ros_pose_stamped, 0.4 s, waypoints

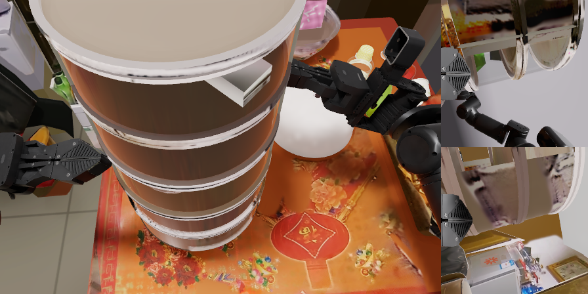R 582 -76 350, 20 95 25, 96 -14 -25, 0. L 414 172 350, -18 -95 25, -96 12 -24, 0. Camera 157 25 762, 54 -4 -84, -8 -100 0
right_pose: {position: {x: 0.5818, y: -0.0764, z: 0.3500}, orientation: {x: -0.520, y: -0.320, z: -0.546, w: 0.574}}
right_gripper: {position: 0.0000}
left_pose: {position: {x: 0.4140, y: 0.1715, z: 0.3504}, orientation: {x: 0.327, y: -0.517, z: 0.577, w: 0.541}}
left_gripper: {position: 0.0000}

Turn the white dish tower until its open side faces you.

right_pose: {position: {x: 0.5728, y: -0.0708, z: 0.3547}, orientation: {x: -0.512, y: -0.328, z: -0.544, w: 0.578}}
left_pose: {position: {x: 0.4215, y: 0.1663, z: 0.3534}, orientation: {x: 0.331, y: -0.510, z: 0.579, w: 0.543}}
left_gripper: {position: 0.0004}
